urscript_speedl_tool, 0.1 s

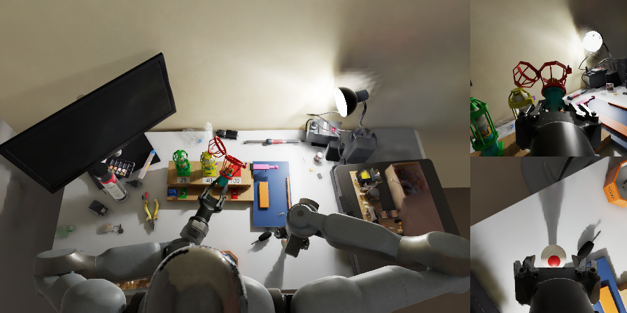R 218 1234 271, 1 100 1, -91 0 41, 76. L -20 1145 472, 42 13 90, 87 22 -44, 34. Camera 1305, 2 90 44, 100 -2 0

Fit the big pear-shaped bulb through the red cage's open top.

speedl(in_tool([0.000, 0.000, 0.000, 0.02, 0.01, -0.04]), a=5) # right
rq_move(166) # right
speedl(in_tool([0.000, 0.000, 0.000, 0.00, 0.00, 0.00]), a=5) # left
rq_move(255) # left
